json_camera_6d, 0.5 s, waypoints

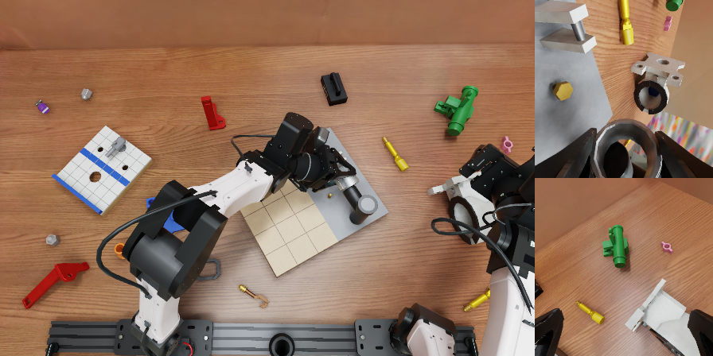R 416 -21 679, 33 -49 81, 82 58 1, 94. L 169 -6 834, 87 15 46, 48 -42 -77, 41. Camera 888, 0 -36 -93
{"right": {"position": [0.416, -0.021, 0.679], "rotation": [0.470, -0.658, -0.588, 0.818, 0.576, 0.009], "gripper": 0.094}, "left": {"position": [0.169, -0.006, 0.834], "rotation": [-0.078, -0.893, 0.442, 0.479, -0.423, -0.769], "gripper": 0.041}}

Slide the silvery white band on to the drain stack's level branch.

{"right": {"position": [0.416, -0.021, 0.679], "rotation": [0.470, -0.658, -0.589, 0.818, 0.576, 0.010], "gripper": 0.094}, "left": {"position": [0.168, 0.005, 0.847], "rotation": [-0.055, -0.819, 0.572, 0.444, -0.533, -0.720], "gripper": 0.000}}
